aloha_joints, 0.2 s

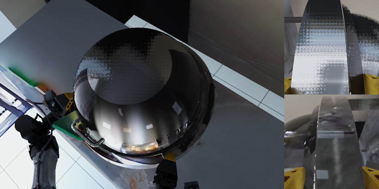R joints 58 120 81 39 52 91, 405 175 234, 99 11 -1, -1 1 -100, 61. L joints 52 131 98 35 75 -92, 465 560 238, 92 -40 1, -1 0 100, 68. Camera 276 107 995, 35 29 -89, 41 -90 -13
[0.903, 2.291, 1.715, 0.608, 1.314, -1.605, 0.73, 1.011, 2.100, 1.411, 0.676, 0.903, 1.589, 0.65]

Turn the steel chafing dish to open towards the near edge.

[0.876, 2.316, 1.758, 0.582, 1.312, -1.618, 0.29, 1.001, 2.120, 1.459, 0.654, 0.917, 1.557, 0.26]
